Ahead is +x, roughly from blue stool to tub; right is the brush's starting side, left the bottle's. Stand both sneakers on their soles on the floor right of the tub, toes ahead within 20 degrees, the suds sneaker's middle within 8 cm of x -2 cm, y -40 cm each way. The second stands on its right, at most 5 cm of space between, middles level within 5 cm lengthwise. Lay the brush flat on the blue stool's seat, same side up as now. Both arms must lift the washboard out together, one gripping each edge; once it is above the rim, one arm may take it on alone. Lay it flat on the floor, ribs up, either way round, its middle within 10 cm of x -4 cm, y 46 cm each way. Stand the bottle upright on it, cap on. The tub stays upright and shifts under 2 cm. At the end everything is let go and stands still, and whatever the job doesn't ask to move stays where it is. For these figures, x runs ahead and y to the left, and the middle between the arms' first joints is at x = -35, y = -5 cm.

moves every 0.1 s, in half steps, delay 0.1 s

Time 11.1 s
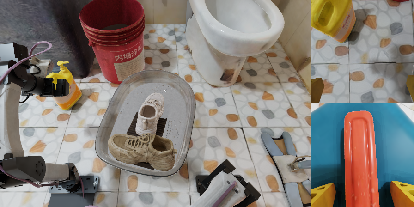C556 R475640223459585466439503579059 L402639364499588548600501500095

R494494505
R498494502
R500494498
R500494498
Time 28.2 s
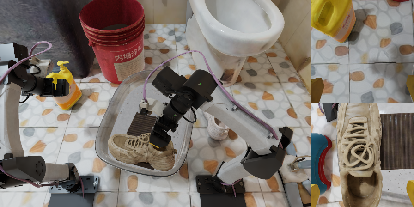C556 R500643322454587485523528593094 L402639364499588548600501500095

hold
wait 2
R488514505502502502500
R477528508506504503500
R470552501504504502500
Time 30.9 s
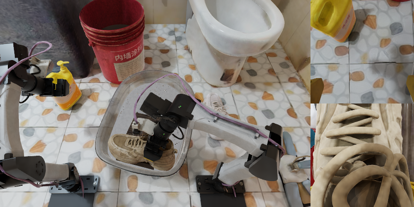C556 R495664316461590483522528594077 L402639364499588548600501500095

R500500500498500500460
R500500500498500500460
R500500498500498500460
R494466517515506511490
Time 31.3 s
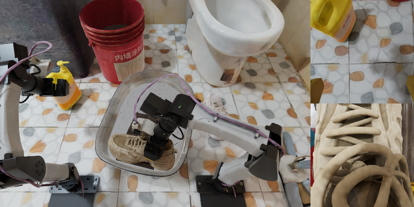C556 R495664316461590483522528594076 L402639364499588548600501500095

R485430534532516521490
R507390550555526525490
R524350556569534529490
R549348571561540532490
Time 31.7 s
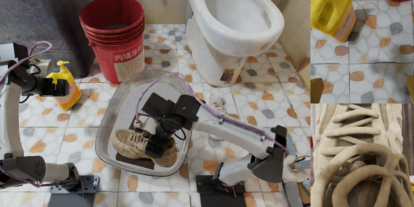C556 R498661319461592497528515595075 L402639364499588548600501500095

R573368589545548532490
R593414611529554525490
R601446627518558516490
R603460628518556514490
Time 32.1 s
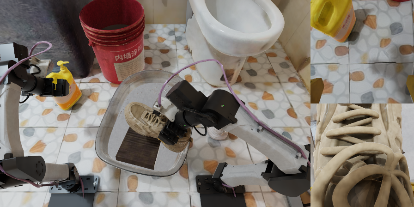C556 R512646331456586524551502586075 L402639364499588548600501500095

R603464624517552512490
R610466612519546512490
R615468603521542510490
R624472592521536506490
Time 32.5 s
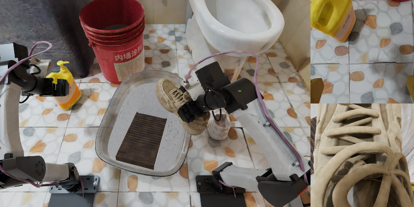C556 R534646350469587538578501562075 L402639364499588548600501500095

R629476584520532504490
R636482573520528502490
R639490565518524500490
R644496556516522498490
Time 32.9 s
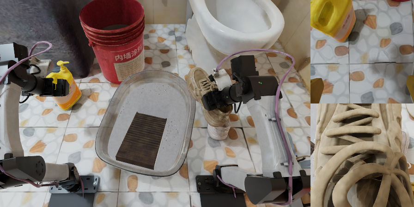C556 R557647358480587546592500540075 L402639364499588548600501500095

R650496551516520496490
R660494554519522492490
R669488560523524490490
R666500576529524485490
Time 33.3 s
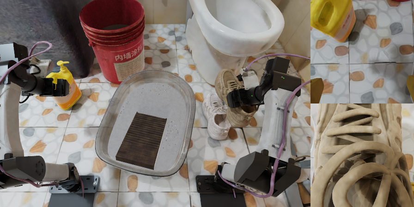C556 R587653361493590544599501515075 L402639364499588548600501500095

R666514588532524481490
R622548596534514479490
R584584596530508481490
R540612582521502488490
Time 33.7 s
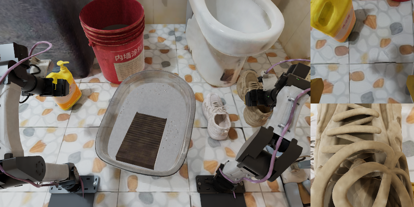C556 R608661366503589546600497500075 L402639364499588548600501500095

R524616576515500490490
R514588565515498492490
R514564555515498492490
R514542537511498493490
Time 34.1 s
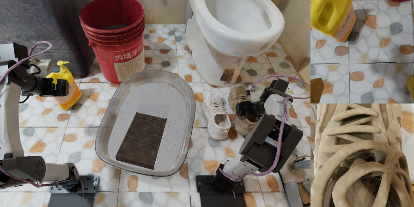C556 R608688369500592540600500500075 L402639364499588548600501500095

R510536523506500495490
R503530514502500498490
R498528504496500500490
R501512512
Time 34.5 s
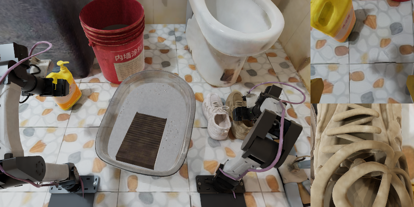C556 R607698367499594535600501500075 L402639364499588548600501500095

R501506514
R503506514504500502520
R503506514504500502520
R503506514504500502518
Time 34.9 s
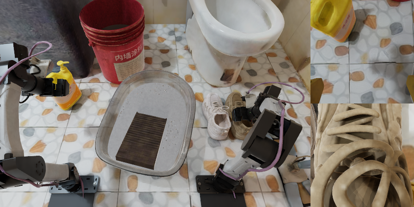C556 R607699367499594535600501500076 L402639364499588548600501500095

R501506510
R498508504
R498506502
R498504500
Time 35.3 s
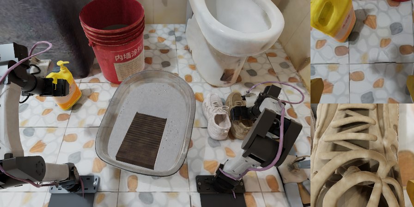C556 R608699369500593537600500500094 L402639364499588548600501500095

hold
hold
hold
R493486489494500503500 L508504495496498496500
R486474477489500507500 L517510492489496495500
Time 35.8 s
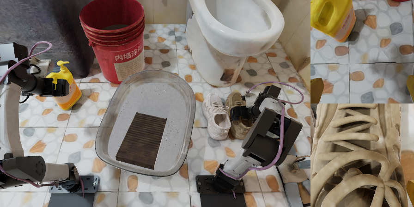C556 R608699369499593537600501500094 L402639364499588548600501500095

R483450474487500507500 L535514488483496490500
R483432474489500507500 L549518489479498488500
R480406462487500507500 L567520489472500485500
R475386450487502509500 L581522490468500483500
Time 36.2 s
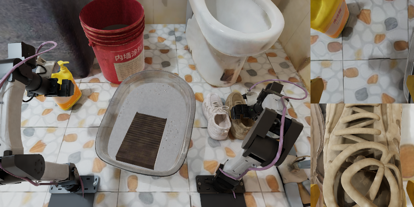C556 R606694367495595531600505500094 L408641364503591542600497499095

R458362440485510512500 L594522495466502479500
R441350434483516514500 L602522498466504477500
R401376430480522520500 L608522499471506475500
R368408429476526522500 L615520501475508472500
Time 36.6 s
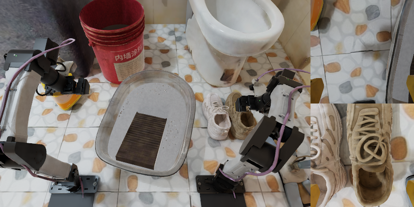C556 R603673363494595530600508495094 L423645365513595528599488494095

R340442426471526527500 L614520495475510470500
R338454426469528529500 L614518495473510471500
R344454431473530527500 L614520495471512471500
R347452435475530527500 L616520494469514471500
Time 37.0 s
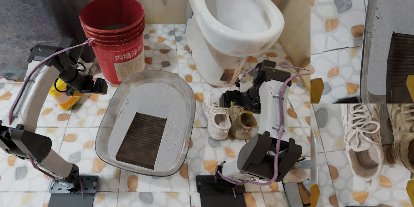C556 R578663356483597520597519488094 L441649366526595515596475489095

R341450441477530528500 L616518494469514469500
R340448448477530530500 L616516494471514469500
R335454456477528534500 L614516491469516469500
R332458465477526536500 L614516491469516469500
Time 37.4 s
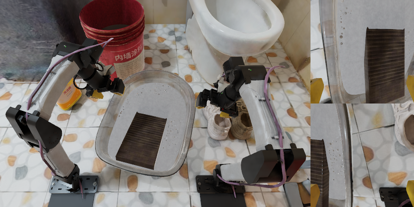C556 R550657349471595510593531480094 L458653367539592499591461485095

R325466477476524541500 L605528489465514475500
R317472494476522545500 L597540488462514482500
R316486510478518546492 L573556485463510494500
R315494518482514546492 L552568481464506504500
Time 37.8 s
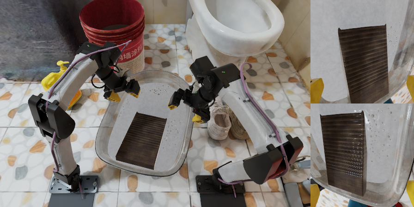C556 R525653344456590501586542472094 L472658367547587484585451483095

R356530508489508535494 L528566479469504509500
R395568494494504525500 L516562480473502513500
R457586476493500507500 L506552477477500510500
R495576468496498496500 L501542474480500506500
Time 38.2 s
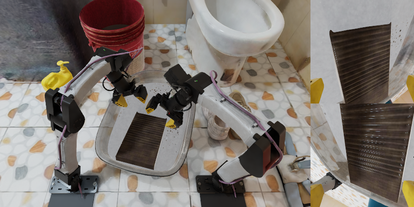C556 R501659343443582493578552465085 L478668367544585472586451486095

R504530483 L500528476486500503500
R505504491508498501500 L500514482490500503500
R502486500510498503500 L503504486492500501500
R502486500510498503500 L503500486492500501500
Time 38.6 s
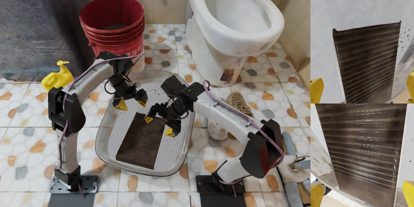C556 R501670339445582488579548462085 L478674365542585468587453488095

R504490498508498501500 L502500484492500501500
R504490498508498501500 L502500484492500501500
R504492498506500499500 L503498486492500501500
R504498500 L501498486492500501500
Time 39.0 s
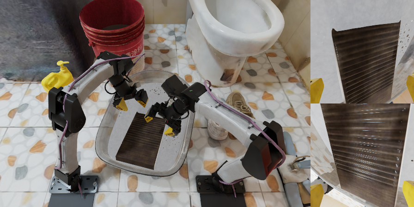C556 R501669339444582489579550464085 L479674365542585467587453488095

R504504500 L499500490494498501500
R502504502 L499500494
hold
hold
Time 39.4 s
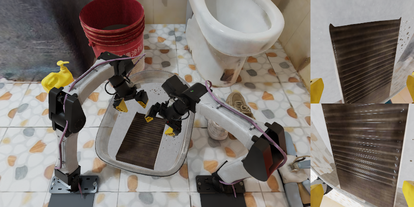C556 R501669339444582491579549464085 L479674364542584465587452490095

hold
hold
R492512505504500504500 L509516509506500495500
R485522510509500509500 L518532516513498491500
R482544506509500509500 L519552514513498489500
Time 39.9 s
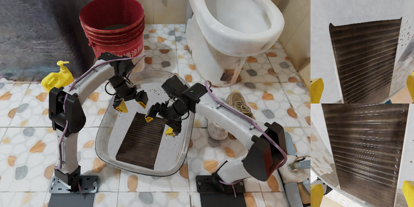C556 R501670339444582491579550465085 L479675363542584464588452491095

R484552504509500509500 L521556514517498486500
R480554504509502511500 L523550510516498482500
R479552506509504513500 L527546507516498480500
R469536509512506523500 L535536505511496473500
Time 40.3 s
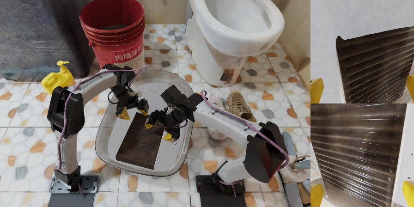C556 R500681337443582491579551466085 L479688361544582464587451493095

R459522514513508533500 L543526504509494465500
R455506515514510541500 L547512503506492459500
R453494515515510545500 L547500505506490455500
R468502503508506535500 L534498499503492466500
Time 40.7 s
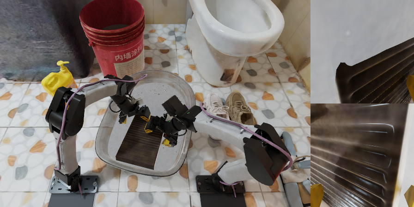C556 R498689336436577496572559465085 L483696357554576462581441498095

R483514492502504524500 L519502492499494474500
R489508493500502516500 L512500499502496484500
R490496497501500512500 L508498499501498490500
R490494497499500508500 L504498500
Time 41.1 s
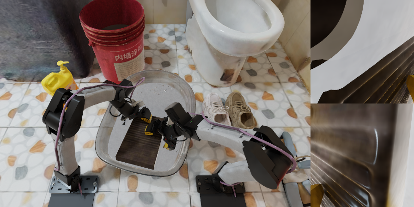C556 R497693335429570500566566464085 L485697356563569464574433500095

R492494497499500506500
R492494497499500506500
R494494499
R494494499
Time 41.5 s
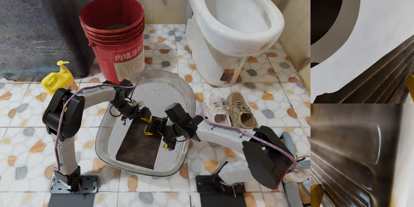C556 R496692335428569500565567464085 L486697356564568464573432500095

R496494500
R498496500
hold
hold
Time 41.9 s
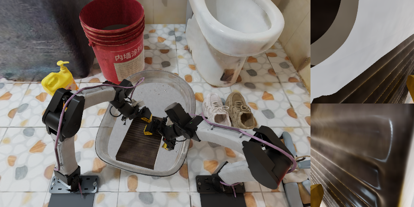C556 R495692335427568499563568464085 L486697356565568464572431500095

hold
R500500500500500500471 L498502500500498502468
R500500500500500500471 L498502500500498502468
R502502500500500498485 L498502500500500502482
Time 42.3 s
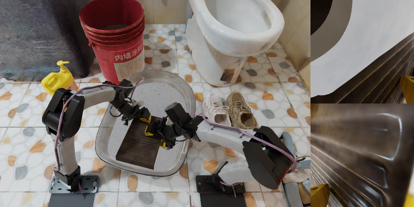C556 R495691335426567500562569464070 L486696356567565464570429502077

R502506500500498496487 L498506498505502510490
R502506500500498496488 L500506498505502512490
R502506500500498496488 L498506498505502514490
R489470509510496503490 L515458505511504487490
R478436516523494510490 L531410509516506462490
R480416520527496509490 L525388510518504454490
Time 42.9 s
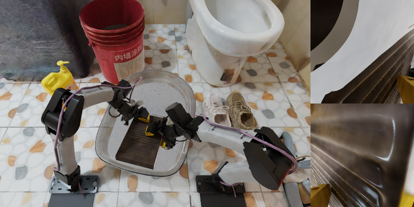C556 R495691335425566500562569463069 L486696356569562464568426503072

R482400522531496509490 L517370512521502452460
R475382527542496518489 L509358513526500455460
R471372529551498525490 L507358509530502461460
R469374527556498533490 L508366503533504471460
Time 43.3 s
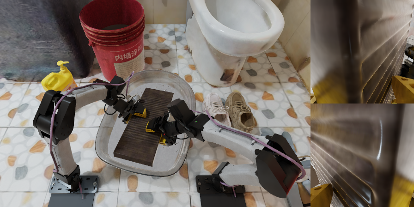C556 R495683336424565505560573466065 L485687358578553468557418504060

R468372525558498540490 L506376499536506476460
R468372525561496546490 L506380497534506483460
R470368525563498552492 L508378499535508484460
R472360525562498556493 L508376499533508487460
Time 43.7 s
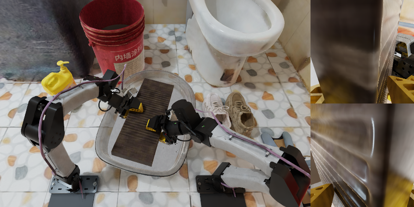C556 R495673336417555514551583476062 L483672358583549474550413497049

R474354523560498560493 L508376497531508489460
R476350518559496565490 L507380493525506489460
R479346516557496569490 L507382491523506492460
R485346512555496569490 L509384491521506492460
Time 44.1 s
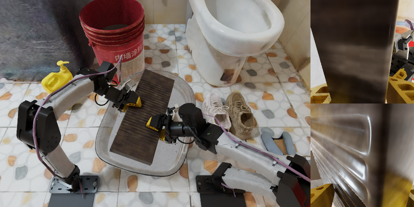C556 R494666336410538520535592485061 L483661358584550476549413492040

R489346509555498567504 L511384493519506492462
R493374509548498556500 L516388496525506489464
R497402510540500542500 L518396502527506487466
R499416508535500533500 L520416502525506485467
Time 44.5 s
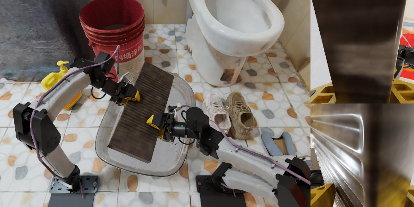C556 R493660336405519523518598493058 L482650359582552478551415489034

R499422506533500527500 L520426504522506482467
R499428506528500521500 L519436504520506482490
R499428508528500521500 L519438504520506482490
R499428508528500519500 L519438504520506480490
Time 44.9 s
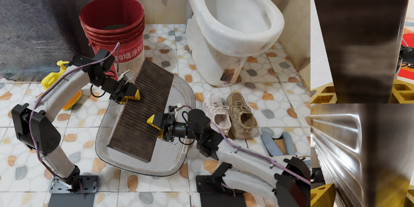C556 R493659336404514523514599495058 L483648358582554478552416488034

R499428508528500519500 L519438506522508480490
R497432506528500519500 L519444504520508482490
R496438504524500518500 L516452502516506482490
R496448502519498514500 L512468501513506485490
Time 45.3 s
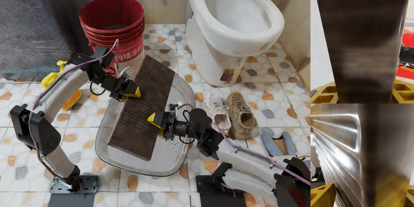C556 R493656337404510525511599499058 L484644359583553481550415484032

R496456500515498511500 L510480499509506489490
R496458498515498511500 L508484497507504491490
R496458498513498511500 L506484495505504491490
R496458498513498511500 L506486495505504491490
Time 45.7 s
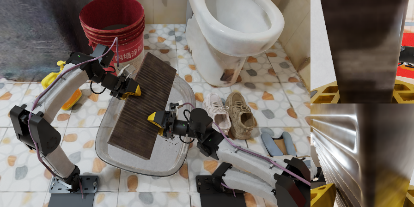C556 R494655338404509525510600501057 L484643360584551481548414482032

R496458498513498511500 L506486495505504491490
R514474495503500506527 L505464491504506481490
R529490493492502501527 L507442487503508472490
R548520479481496492523 L509432493507506469490
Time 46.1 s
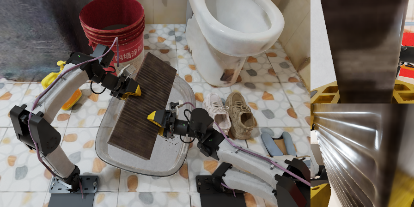C556 R494652337403506524507600505076 L485642359584550480547414481032

R556566474468492479509 L508426501511502471490
R569586469457486476507 L500436520512482483490
R579598464451480475500 L491444535513464493490
R588576471460482482500 L476440543512434499490
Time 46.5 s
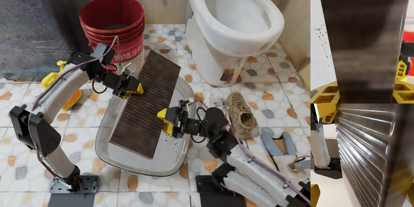C556 R502646335403502523504599510093 L487639359587545479542411481032

R588556475467482489500 L464436546510414501490
R576544500471496493500 L448430543508396499490
R564534520473508495500 L438420544508386495490
R534540517467504495500 L430418543509384491490
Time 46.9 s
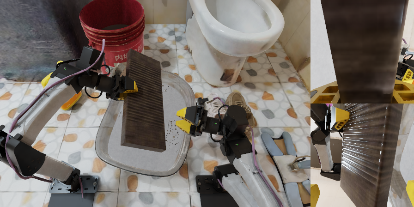C556 R519644336403502525507598518094 L480638360582556512556417503032

R513550507462500498500 L420418546511380491490
R502560502456498498500 L406424550513378491490
R500562502454500499500 L394430549513376493490
R501562506454502499500 L379440540512376495490
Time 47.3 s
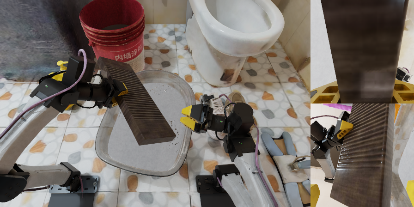C556 R522641337403501525507597523094 L471636356565565541554424535032

R501562506454502499500 L369448535510378499490
R503560506456502498500 L352450531510384501490
R502554504460502498500 L342444530513390505490
R500544500468502499500 L330428533520400504490
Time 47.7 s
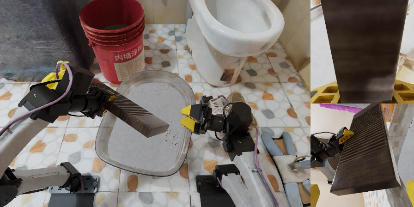C556 R522645337403504525508599514094 L456641350536578551542437565032

R500528498478502498500 L325420538527408505490
R502516500486502499500 L326416551537430506490
R502506502494502499500 L335420559543452512490
L338428564554484519490
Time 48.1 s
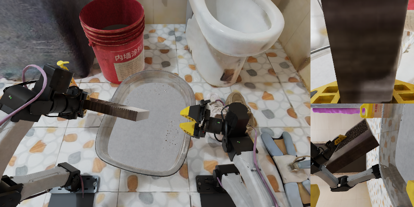C556 R522649337403507524508600502094 L434638349516582555519443580032

L344434568561510526490
R500496502 L337456560559520532490
R500494502 L331474559556524539490
R500494500 L321486558550522537490
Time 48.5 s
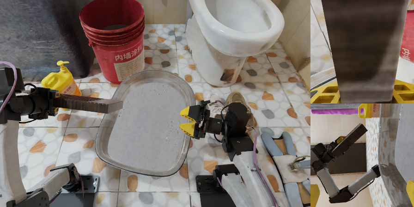C556 R522650337403508525508600500094 L411637350511577563511436576032

R500494500 L311492555546518536490
R500494500 L305500556546514536490
R500494500 L300510554546510538490
R500494500 L328540547546508538490
